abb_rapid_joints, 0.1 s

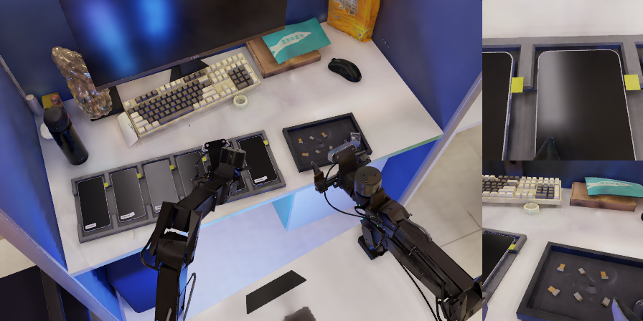R joints 7 2 2 -12 10 -1, 243 -295 124, 97 -3 -25, -1 -100 6, 88. L joints -45 121 79 -6 -27 -23, 404 -34 37, 69 -16 -71, -23 -97 -1, 0. Camera -226 225 1209, 45 -24 -86, -48 -88 -1
T_ROB_R: MoveAbsJ [6.6,2.3,1.7,-11.7,9.8,-0.8], vmax, fine, tool0;
T_ROB_R: g_MoveTo 87.8;
T_ROB_L: MoveAbsJ [-44.9,120.6,78.7,-6.1,-26.7,-23.1], vmax, fine, tool0;
T_ROB_L: g_MoveTo 0.0;

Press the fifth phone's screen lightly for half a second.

T_ROB_L: MoveAbsJ [-46.0,121.8,80.9,-7.0,-28.5,-24.6], vmax, fine, tool0;
